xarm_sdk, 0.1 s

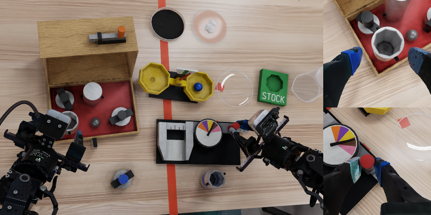R 276 -141 48, 53 48 -70, 67 -74 0, 16. L 275 244 69, 65 -31 -69, -42 -91 1, 61. Camera 152 207 873, 20 -20 -96, -4 -98 20
right.set_servo_cartesian([275.6, -141.3, 48.2, 179.8, -45.4, 42.3])
right.set_gripper_position(149)
left.set_servo_cartesian([275.4, 244.4, 69.4, 179.3, -46.1, -24.1])
left.set_gripper_position(570)

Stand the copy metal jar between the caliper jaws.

right.set_servo_cartesian([275.6, -141.1, 48.2, 179.8, -45.4, 42.2])
right.set_gripper_position(0)
left.set_servo_cartesian([287.3, 238.1, 57.0, 179.4, -45.8, -24.6])
left.set_gripper_position(576)
